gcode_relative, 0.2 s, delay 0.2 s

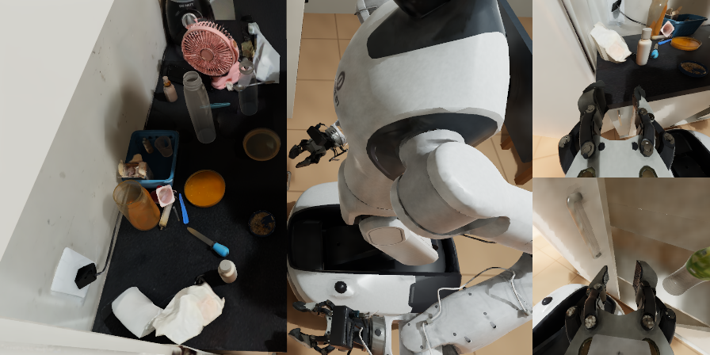R 180 -153 238, 84 49 -22, 50 -86 0, 44. L 200 396 468, 98 -16 -13, -17 -98 -5, 44. Camera 259 476 1216, 2 -49 -87, -100 -3 0

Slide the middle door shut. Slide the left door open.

T1 G91 G1 X-4.9 Y14.8 Z4.0 A0.0 B-0.4 C0.6 S44.0
T2 G91 G1 X-5.9 Y3.3 Z-52.3 A-1.0 B0.3 C0.7 S43.8
